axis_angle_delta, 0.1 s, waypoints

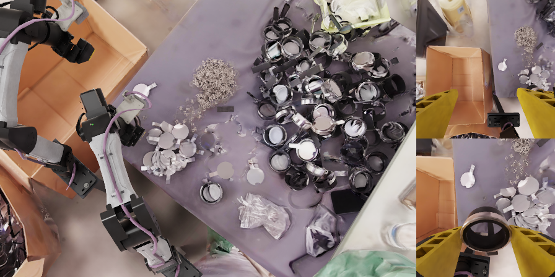R 221 130 151, 36 13 -93, 11 -99 -9, 70. L 287 340 309, 44 -3 -90, 2 -100 4, 94. Camera 134 -259 1240, 19 16 -97, 66 -76 0

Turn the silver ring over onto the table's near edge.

right position: -2.6 0.4 -1.5; rotation: -0.24 0.83 -0.50 13.7; gripper: 2.9
left position: 0.1 0.0 0.8; rotation: 0.46 -0.88 -0.13 2.8; gripper: 9.4
